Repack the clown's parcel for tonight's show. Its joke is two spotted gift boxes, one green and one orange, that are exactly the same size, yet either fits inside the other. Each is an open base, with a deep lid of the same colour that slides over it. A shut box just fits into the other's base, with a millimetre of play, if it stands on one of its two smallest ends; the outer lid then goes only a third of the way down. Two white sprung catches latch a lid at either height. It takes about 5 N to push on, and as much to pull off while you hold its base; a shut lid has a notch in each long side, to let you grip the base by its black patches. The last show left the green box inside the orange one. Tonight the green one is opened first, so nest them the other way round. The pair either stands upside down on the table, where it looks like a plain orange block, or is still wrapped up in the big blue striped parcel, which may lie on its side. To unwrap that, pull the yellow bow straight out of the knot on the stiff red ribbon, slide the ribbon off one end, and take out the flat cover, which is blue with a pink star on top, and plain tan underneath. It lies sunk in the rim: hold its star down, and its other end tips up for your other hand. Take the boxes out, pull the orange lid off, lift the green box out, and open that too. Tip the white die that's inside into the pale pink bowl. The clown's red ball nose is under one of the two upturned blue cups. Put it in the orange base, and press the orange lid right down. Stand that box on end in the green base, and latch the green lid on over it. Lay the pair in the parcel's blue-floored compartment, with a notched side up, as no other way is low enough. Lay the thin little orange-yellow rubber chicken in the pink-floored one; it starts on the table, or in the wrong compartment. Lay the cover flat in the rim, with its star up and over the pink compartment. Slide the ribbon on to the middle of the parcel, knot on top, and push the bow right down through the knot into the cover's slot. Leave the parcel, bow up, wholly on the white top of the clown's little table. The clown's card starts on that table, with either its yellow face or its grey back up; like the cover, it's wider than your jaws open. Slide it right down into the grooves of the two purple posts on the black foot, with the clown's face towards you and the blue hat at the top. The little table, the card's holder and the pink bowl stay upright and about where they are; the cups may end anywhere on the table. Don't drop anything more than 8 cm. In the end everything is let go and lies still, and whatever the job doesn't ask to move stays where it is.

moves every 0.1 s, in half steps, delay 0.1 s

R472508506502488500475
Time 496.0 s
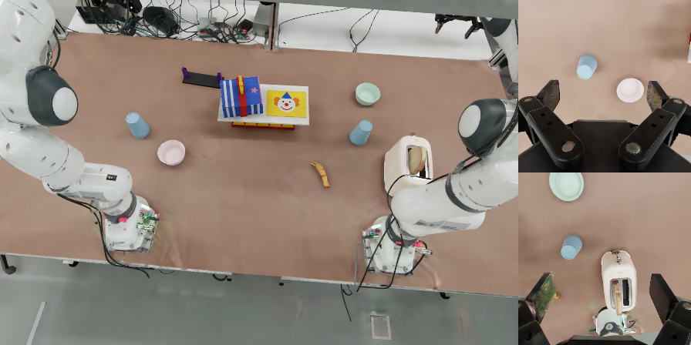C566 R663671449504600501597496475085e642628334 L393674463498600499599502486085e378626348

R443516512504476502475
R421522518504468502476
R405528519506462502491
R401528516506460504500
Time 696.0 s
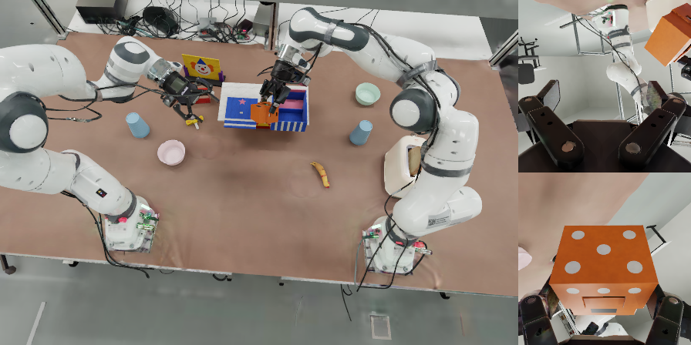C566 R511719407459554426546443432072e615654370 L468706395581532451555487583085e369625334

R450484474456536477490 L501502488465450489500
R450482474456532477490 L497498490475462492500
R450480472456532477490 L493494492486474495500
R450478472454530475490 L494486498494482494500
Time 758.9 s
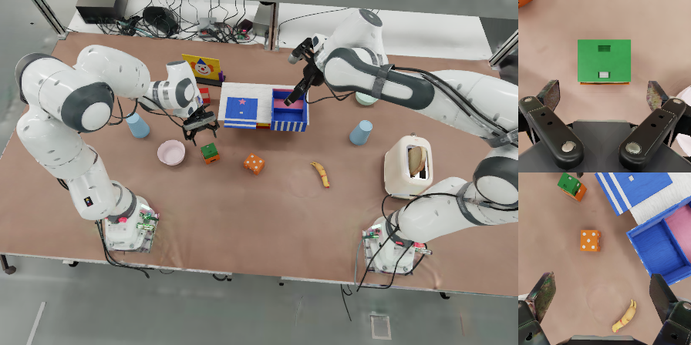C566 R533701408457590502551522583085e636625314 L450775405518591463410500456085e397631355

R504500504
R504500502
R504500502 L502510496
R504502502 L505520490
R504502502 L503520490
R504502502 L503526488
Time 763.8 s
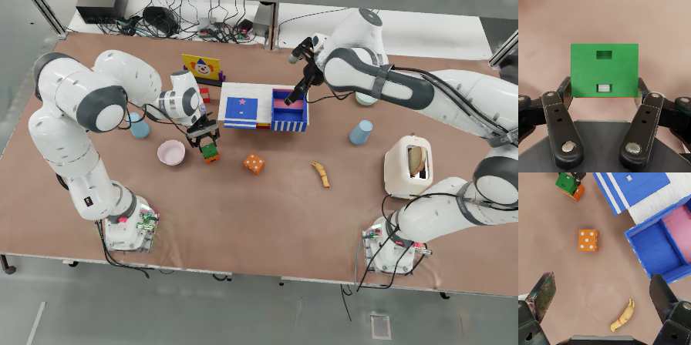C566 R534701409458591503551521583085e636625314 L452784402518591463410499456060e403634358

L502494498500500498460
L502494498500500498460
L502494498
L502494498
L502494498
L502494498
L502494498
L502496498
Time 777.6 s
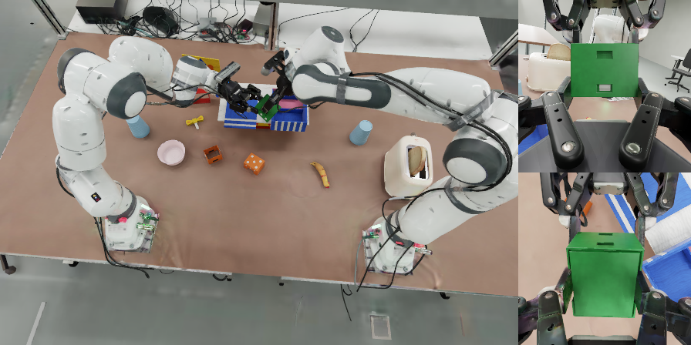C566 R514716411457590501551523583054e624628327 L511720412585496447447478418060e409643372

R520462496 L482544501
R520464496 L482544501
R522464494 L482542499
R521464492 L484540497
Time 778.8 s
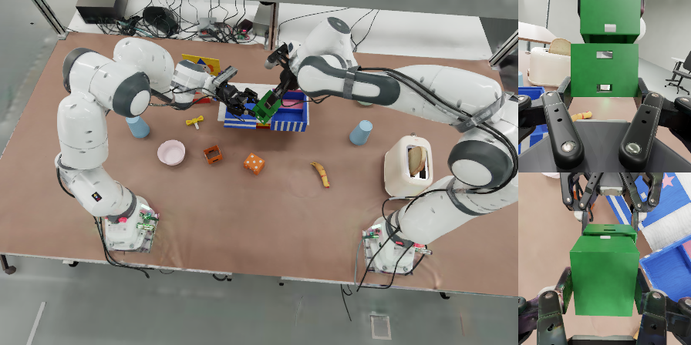C566 R516710411457590501550524583054e626627325 L508726413585495448448476418060e410645375

R514490495 L493514492
R514490495 L493512492
R514490495 L493512492
R514490495 L493512492
R514490495 L493512492
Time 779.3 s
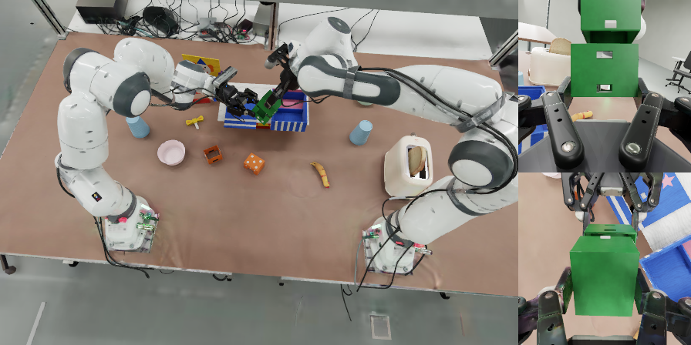C566 R516710411457590501550524583054e626627325 L508727413585495448448477418060e410645375

R514490495 L493510492
R514494497 L494506494
R514498497 L496502496
R512504499
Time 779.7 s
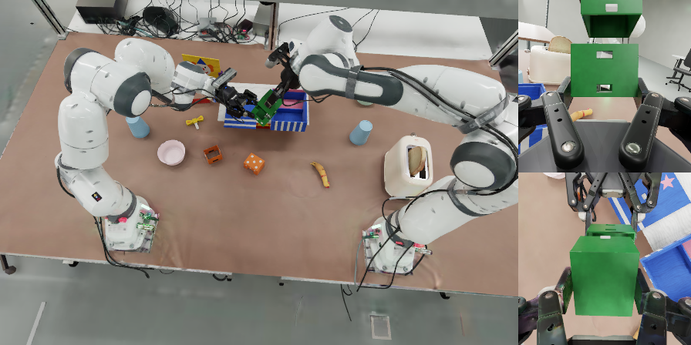C566 R517708410456590501550524583054e627627324 L507728412585495447448478418060e410646375

R510508501
R510510501
R510510501
R510508501
R510508501
R510508501
R510508501
R510508501
R508506501
R506504502
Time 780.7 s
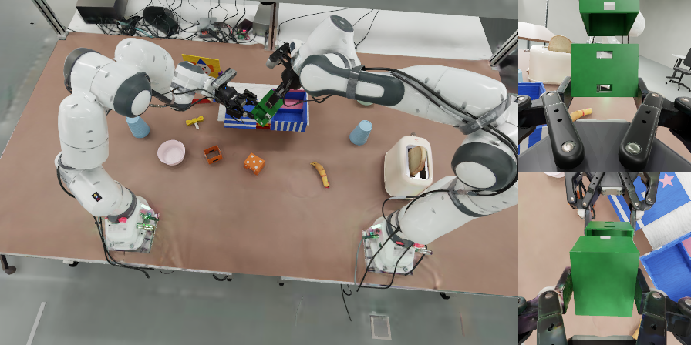C566 R518708410457590500550524583054e627626323 L507728412585496447448478418060e410646375

hold
hold
hold
hold
L476516500500500504490
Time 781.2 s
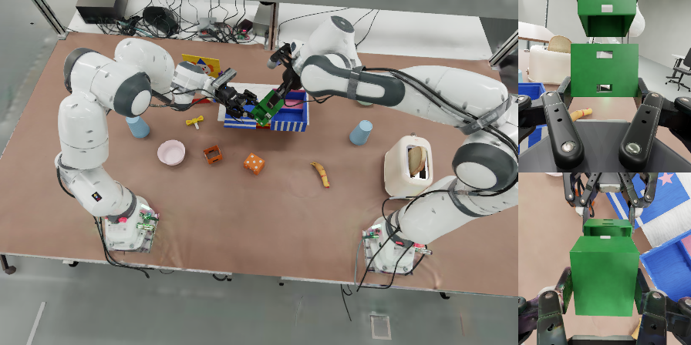C566 R518708410457590501550524583054e627626323 L507728412585496447448478418060e410646375

L452534500503502508490
L448536502503502508490
L432532503505504512490
L422526504507504516490
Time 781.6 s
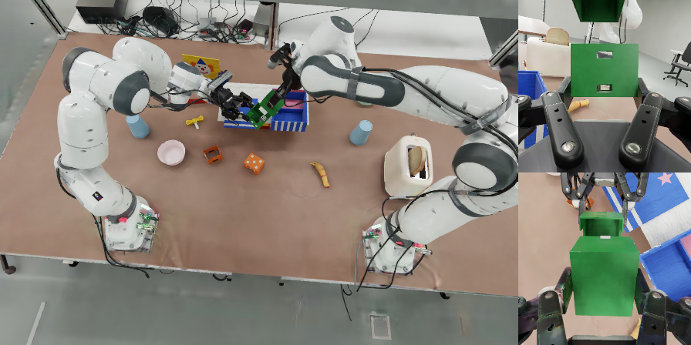C566 R518708410457590501550523583054e627626323 L501733411584499446447477418060e409645376

L412520503509506519490
L434506501507504516490
L432502499509504515490
L428504497509504517490
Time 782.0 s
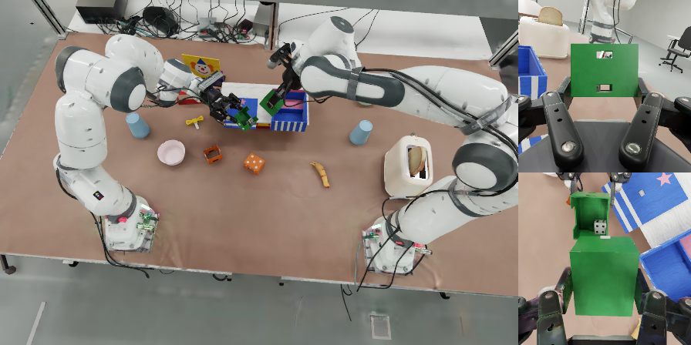C566 R518708410457590501551523583054e627626323 L489737412581507442446476420060e406644376

L416512498512504521490
L434510503509502517490
L432510503509500517490
L428512503511502519490
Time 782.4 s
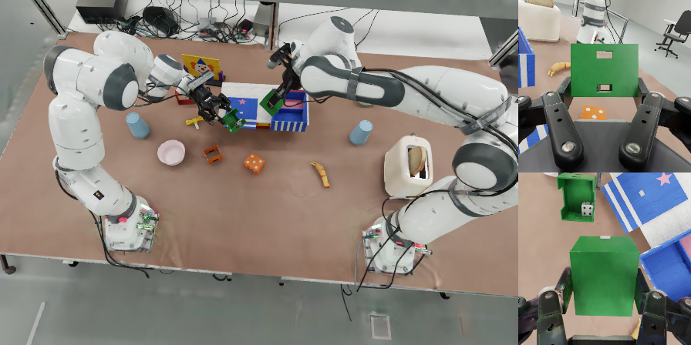C566 R518708410457590501551523583054e627626323 L478739411578516439444474421060e402641375

L418518502512504521490
L438510505511500517490
L434508507511500517490
L428512505511502519490
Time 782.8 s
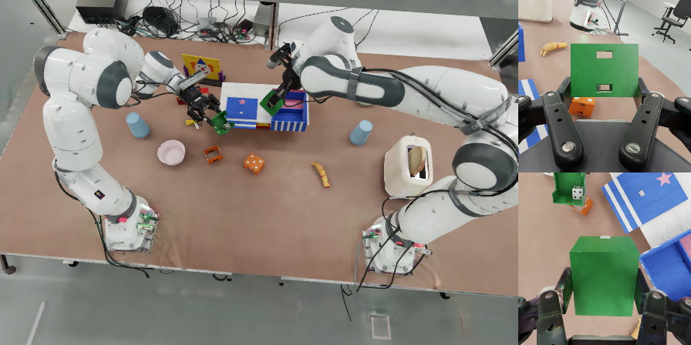C566 R518708410457590501551523583054e627626323 L466742411574525438444473422060e398639373

L416514504514504523490
L436508507511500517490
L434508507511500517490
L430510505511500519490
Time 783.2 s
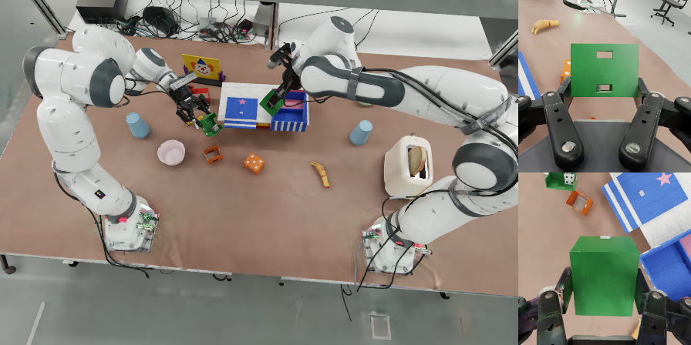C566 R518708410457590501551523583054e627626323 L455745411569534436443471423060e395637372

L418514504514502521490
L438508507511500517490
L434506509511500517490
L428508507513500519490
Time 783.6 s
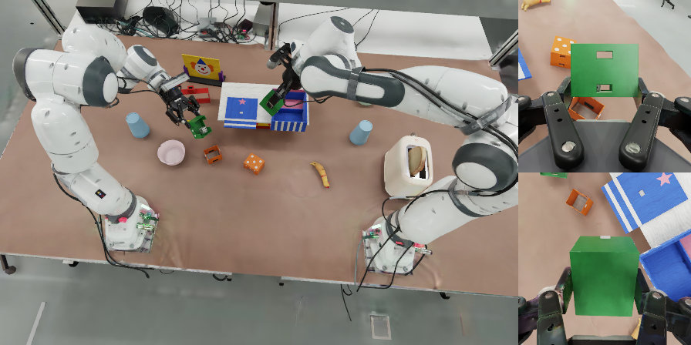C566 R518708410457590501551523583054e627626323 L443747410564542436443470424060e392635370

L416514508514502523490
L438506509511500517490
L436506509511498517490
L431508509513500519490
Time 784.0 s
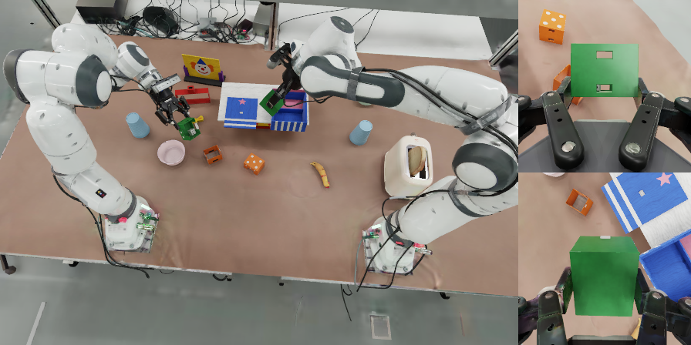C566 R518708410457590501551523583054e627626323 L432750410558550436443468424060e389634368

L417512510516500523490
L439504511513498517490
L437504511513498517490
L431506509513500519490
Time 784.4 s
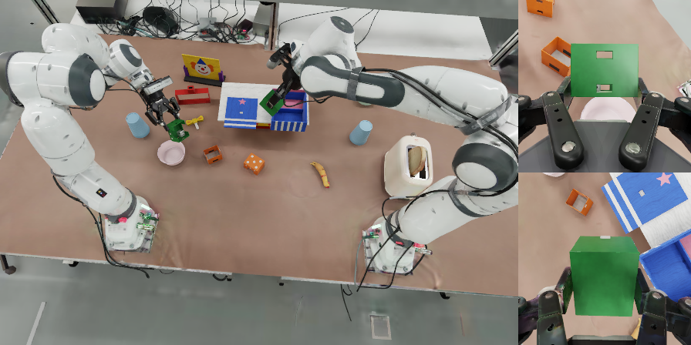C566 R518708410457590501551523583054e627626323 L420753410551558437443467424060e386632366

L417510510514500523490
L439504511511498517490
L441508513513496517490
L445514512513498517490
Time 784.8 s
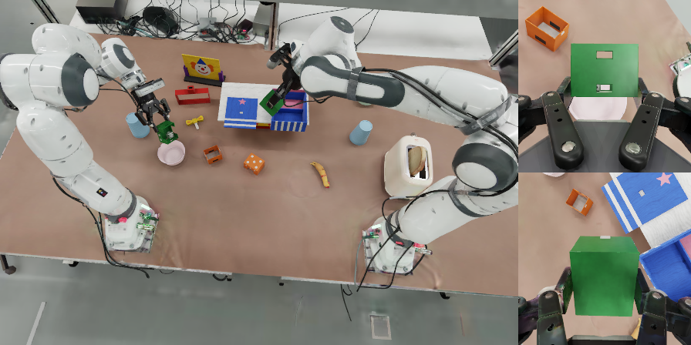C566 R518708410457590501551523583054e627626323 L409756410544565438444466425060e383631364

L445516512513498517490
L453514512511496515490
L469516512509496509490
L485518513509496507490
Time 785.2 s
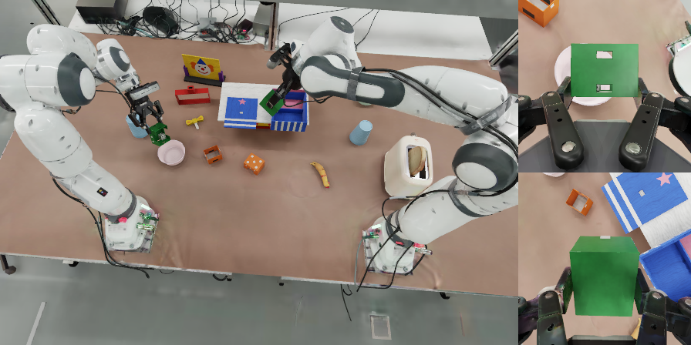C566 R518708410457590501551523583054e627626323 L400759410538569439445465425060e382631363

L493520513506496506490
L495520514506496504490
L497520516506498504490
L497522518506498504490
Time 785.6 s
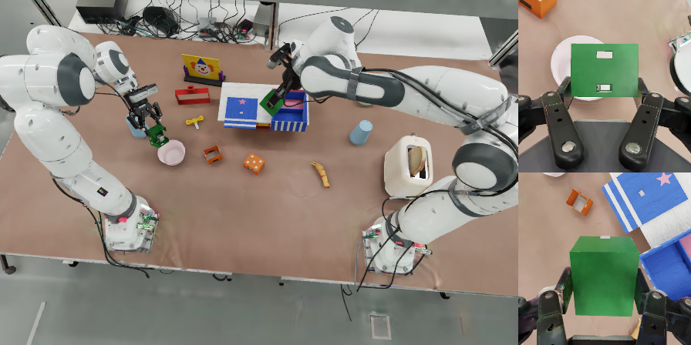C566 R518708410457590501551523583054e627626323 L399762409538571440446465424060e381631363

L498526520506498504490
L498528520504498504490
L498524520
L500520522
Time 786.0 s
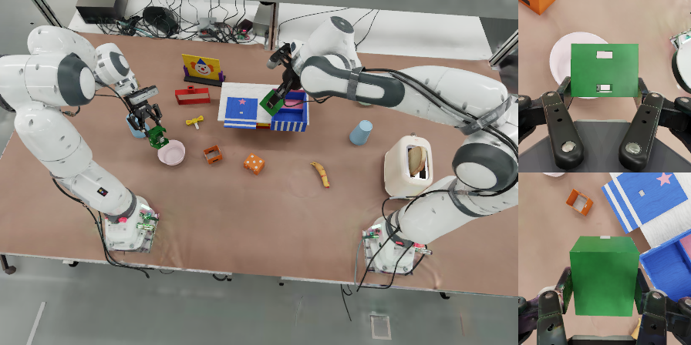C566 R518708410457590501551523583054e627626323 L398763408537571441446465424060e382631363

L502516524
L502512524504496502490
L502512526504496502490
L504508522
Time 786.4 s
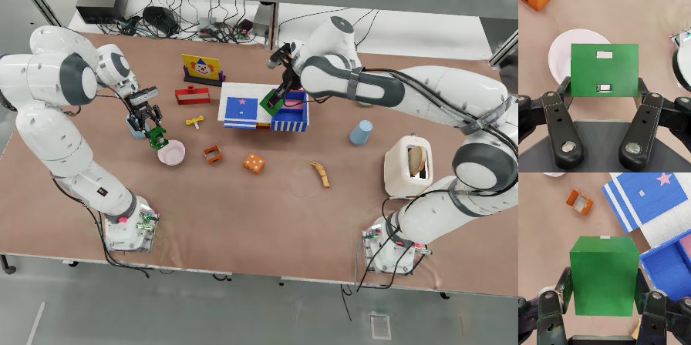C566 R518708410457590501551523583054e627626323 L398765408537572441446465424060e382631364

L504508522
L504506522
L504506522
L504506522
L506506522
L506506522
L505506520
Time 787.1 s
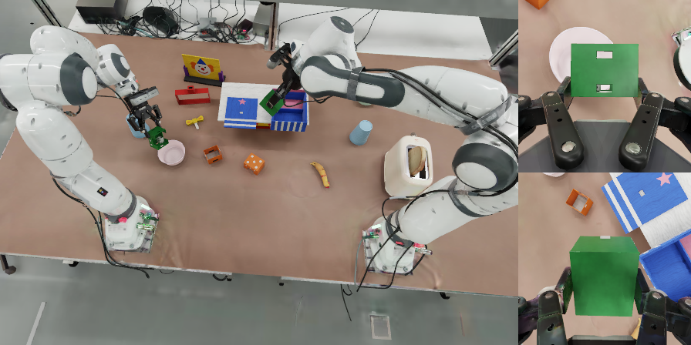C566 R518708410457590501551523583054e627626323 L398765409537572441446465424060e382631364

L505504518
L505504518
L505502518
L507502517
L507502517
L507502517
L505502518
L505502520
L505502516
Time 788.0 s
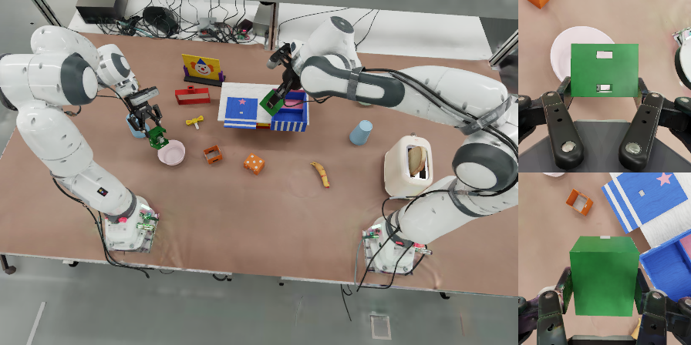C566 R518708410457590501551523583054e627626323 L398765409537572441446465423060e382631364

L505502514
L505502512
L505502512
L511504511509504513490
L515508507518510525490
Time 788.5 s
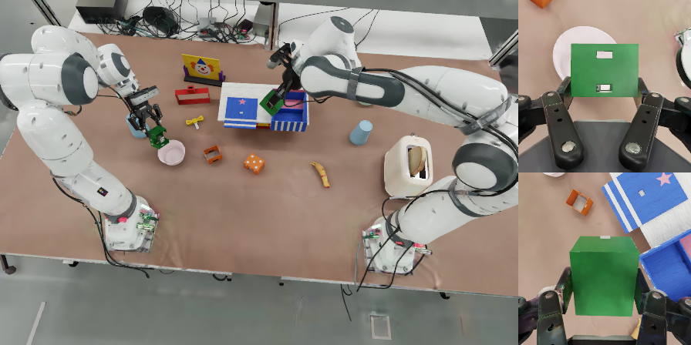C566 R518708410457590501551523583054e627626323 L398766410537573442446466423060e383631364

L520506500525514538490
L523500486527518544490
L526488476529518544490
L526482470531516540490
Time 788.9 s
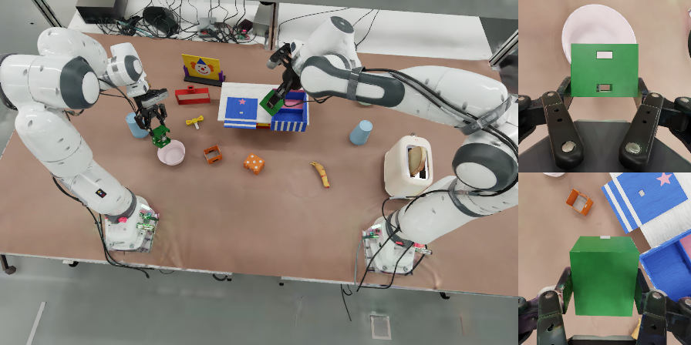C566 R518708410457590501551523583054e627626323 L400770413518583448447464424060e384631362

L522478470531514534490
L518478471528512532490
L514480471526512530490
L514482473526512530490
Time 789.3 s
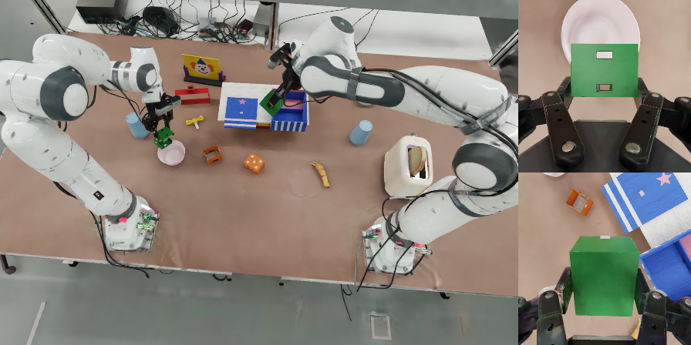C566 R518708410457590501551523583054e627626323 L404769412498591458447463424060e382628354

L514484475526514528490
L516484477526514528490
L516484477528514530490
L516484477530514532490
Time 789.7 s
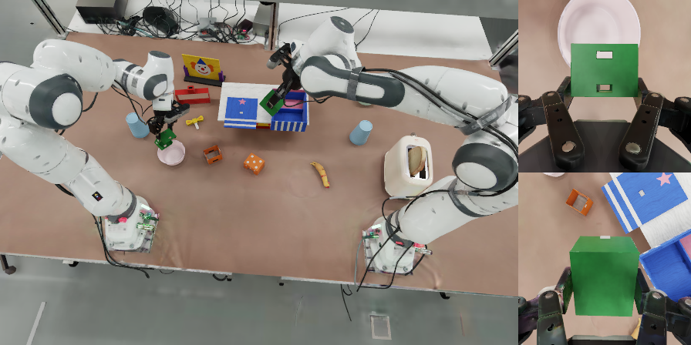C566 R518708410457590501551523583054e627626323 L406769410480593468447462424060e382627350

L516484477530514532490
L516486477530516532490
L514486477530516532490
L512486479531516534490
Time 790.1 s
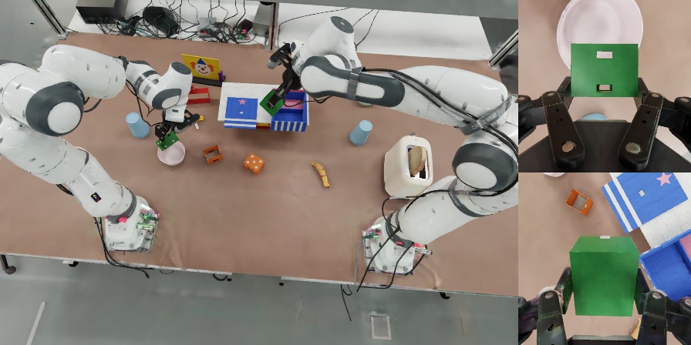C566 R518708410457590501551523583054e627626323 L409769408463591481448463423060e384627348

L508486479529516534490
L505488484526514532490
L503490488522512528490
L501494492522512528490
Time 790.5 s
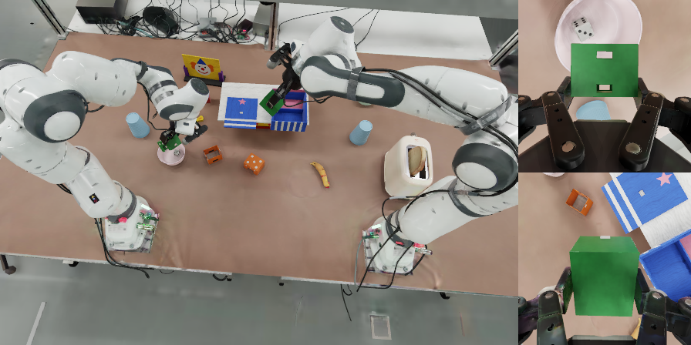C566 R518708410457590501551523583054e627626323 L412768405449586495447464423060e387627347

L502494496522512530490
L504494498522512528490
L504492504518508521490
L503490510513506513490
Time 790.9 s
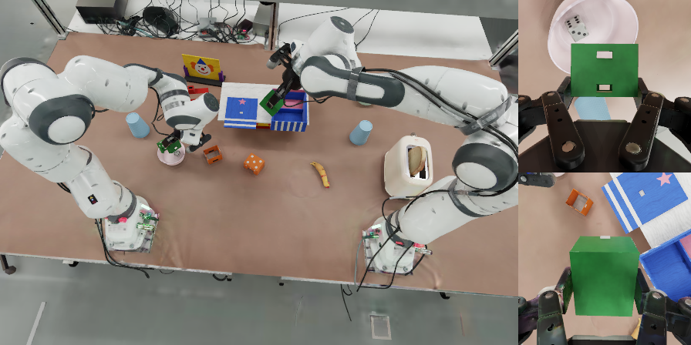C566 R518708410457590501551523583054e627626323 L413769402439579504447463423060e391627347

L499488516511504509490
L495486516511502507490
L495486514511502507490
L495486514510502505490
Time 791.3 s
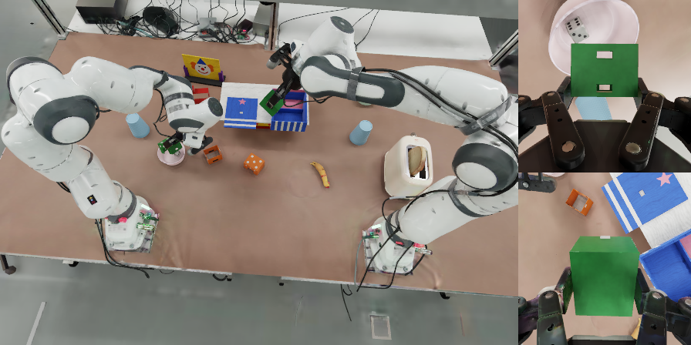C566 R518708410457590501551523583054e627626323 L413770402438578505447463423060e393628348

L497486514510502505490
L497486514510502505490
L497486514508502505490
L497486514508502505490
L497486514508502505490
L497486512508502505490
L495486512508502505490
L497488510508502505490
L499490508508502503490
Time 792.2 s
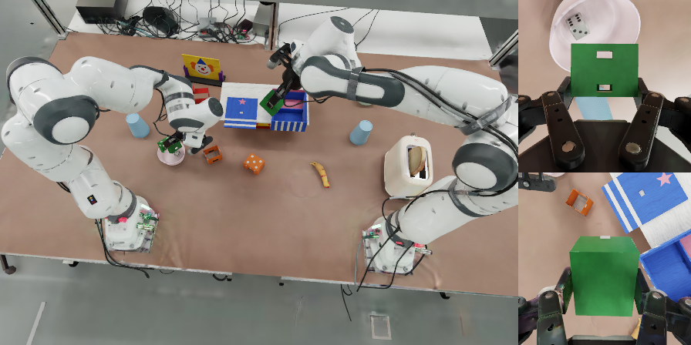C566 R518708410457590501551523583054e627626323 L413769403437577506447464423060e393628348

L499490508506502504490
L498492506506502504490
L498492506506502504490
L498492506506502504490
L498492506506502504490
L498492506506502504490
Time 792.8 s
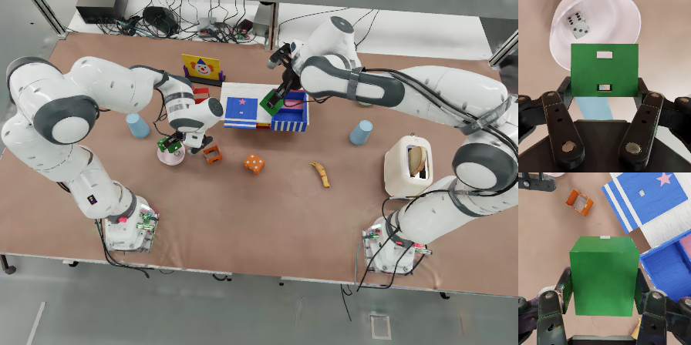C566 R518708410457590501551523583054e627626323 L413769403437577507448464423060e393628348

L500492504506500504490
L500494504
L500496504
L498496504
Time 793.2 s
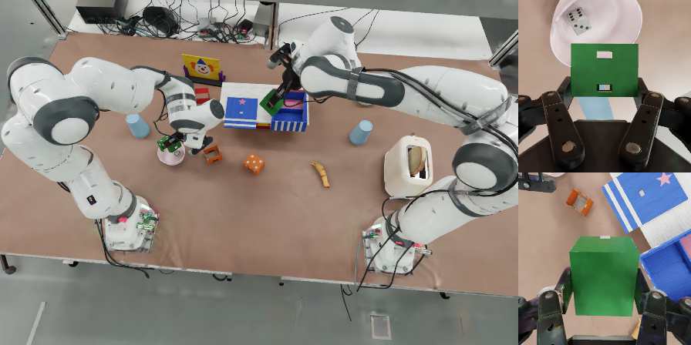C566 R518708410457590501551523583054e627626323 L413768403436576509448465422060e393628348

L498498502
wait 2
L498462502
L500426502
L523408484508510497490
